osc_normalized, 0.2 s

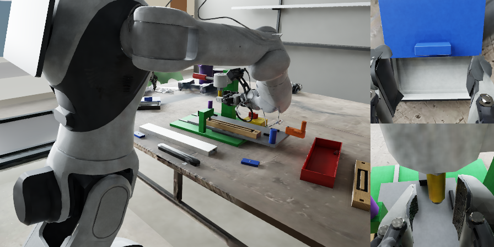R 504 1 131, -3 99 -16, 100 3 0, 35. L 466 472 94, 25 34 -91, 79 -61 -1, 64. Camera -370 -711 445, 64 68 -36, 73 -68 0

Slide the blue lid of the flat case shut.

[0.000, 0.000, 0.000, 0.000, 0.000, 0.000, 0.41, 0.000, 0.000, 0.000, 0.000, 0.000, 0.000, -0.06]
